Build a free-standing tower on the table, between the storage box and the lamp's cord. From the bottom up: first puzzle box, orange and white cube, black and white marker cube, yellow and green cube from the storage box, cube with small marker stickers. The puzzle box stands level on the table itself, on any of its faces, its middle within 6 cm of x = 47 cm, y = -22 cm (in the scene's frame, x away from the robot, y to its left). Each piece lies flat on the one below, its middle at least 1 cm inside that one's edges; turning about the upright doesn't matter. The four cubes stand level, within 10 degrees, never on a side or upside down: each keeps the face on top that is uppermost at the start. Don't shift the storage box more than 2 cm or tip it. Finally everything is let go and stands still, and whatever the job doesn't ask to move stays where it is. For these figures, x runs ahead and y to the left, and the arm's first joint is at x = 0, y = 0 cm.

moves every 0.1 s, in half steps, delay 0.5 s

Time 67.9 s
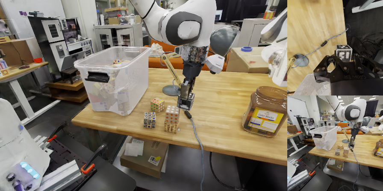C529 R536579377495600501455499411056e448447336

R504532505497490492490
R510528509497492492490
R517524511499492492490
R522522513499494492490
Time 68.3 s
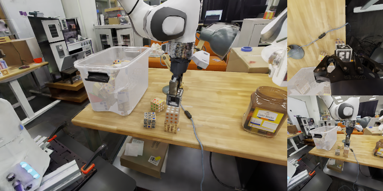C529 R526577379496600501462499407056e443443335

R526524512499496492490
R527526511499496492490
R529524511497496492490
R529524511497496492490
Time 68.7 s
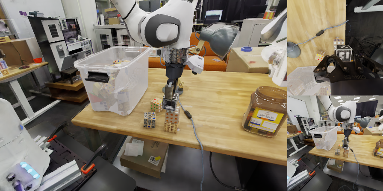C529 R523581378496600500465499406056e442443335

R532518512497498492490
R532514512499498492490
R532510512499498492490
R532508512499498492490
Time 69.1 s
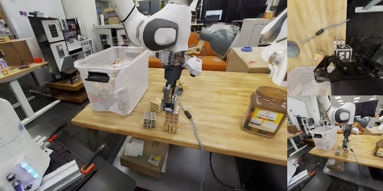C529 R522583378496600500466499406056e443444335

R532508512499498492490
R532508512499498492490
R527508509
R522506509
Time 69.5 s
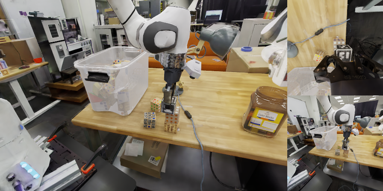C529 R522585378496600500467499406056e444444335

R517504507
R510504505
R504504501
hold
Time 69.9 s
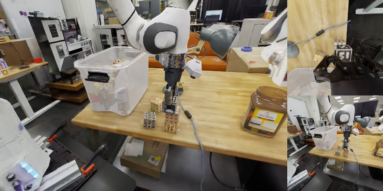C529 R524585379499600500468500405056e444445336

R497502497
R497502497
R497502497
R497502497
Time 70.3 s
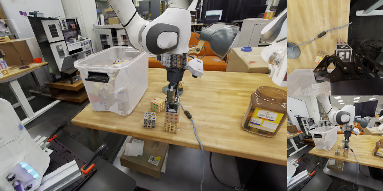C529 R526585380500600500468500405056e445446336

R497502497
R497502497
R497502497
R497502497
R497502497499500503525
R497502497499500503525
R497502497499500503525
R497500499498500501520
R501492504500500500511
R504486505
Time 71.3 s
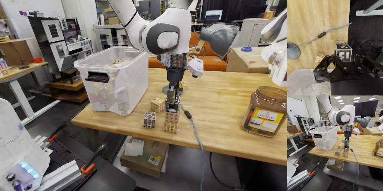C529 R526585380500600500468500405056e446446337

R504486505
R501488504
R498490501
R496492499
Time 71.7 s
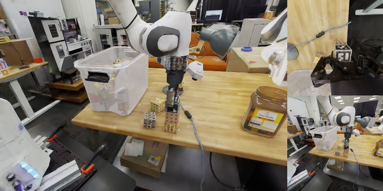C529 R526588379499600499467499406081e447446337

R496494499
R496494499
R496496499
R496498499
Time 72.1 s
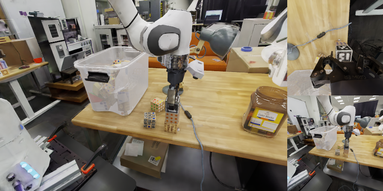C529 R527587379499600499467499405081e446446337

R496500499
R493464498
R491428499
R465396515504508501500
